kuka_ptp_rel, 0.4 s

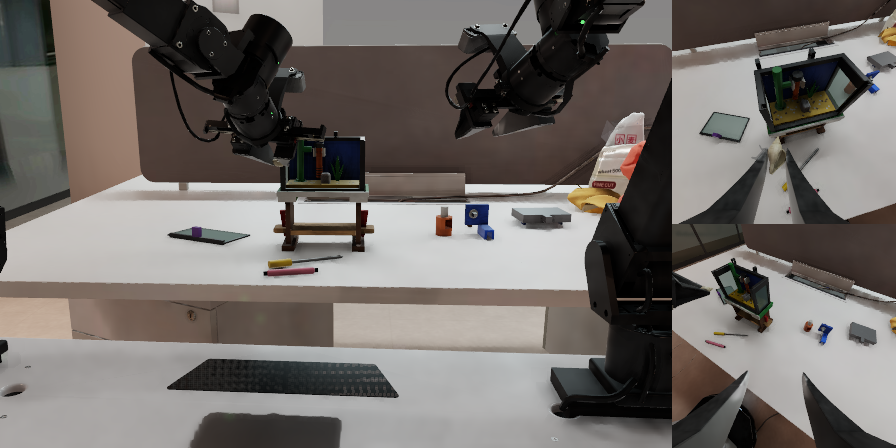R joints 5 61 47 -23 -21 -15, 324 -211 202, 70 42 -57, 52 -86 0, 59. L joints -38 94 64 -9 -25 -13, 397 66 153, 79 -14 -60, -22 -97 -5, 20. Camera -474 -85 264, 97 8 -23, 8 -100 0

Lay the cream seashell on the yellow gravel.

R: GRIP(60.3)
L: PTP_REL {A1 -3.78, A2 10.82, A3 6.74, A4 5.27, A5 -10.24, A6 -7.15}
L: GRIP(12.9)
